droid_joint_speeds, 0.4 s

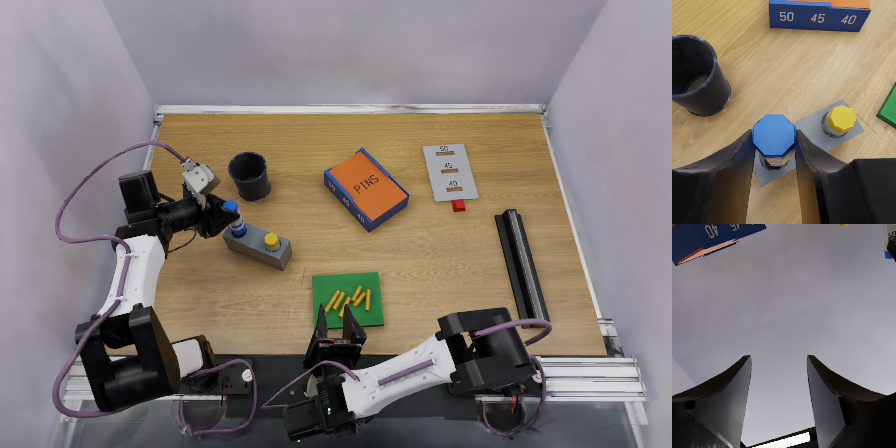R joints 104 110 69 -58 71 -60, 90 32 159, 92 19 -33, -6 93 35, 45. L joints 16 70 44 -16 59 36, 314 252 174, 59 -72 -36, -76 -64 3, 30. Camera -172 17 979, 49 1 -87, 0 -100 -1

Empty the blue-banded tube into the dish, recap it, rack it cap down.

[0.00, 0.00, 0.00, 0.00, 0.00, 0.00, 0.47, 0.00, 0.00, 0.00, 0.00, 0.00, 0.00, 1.00]
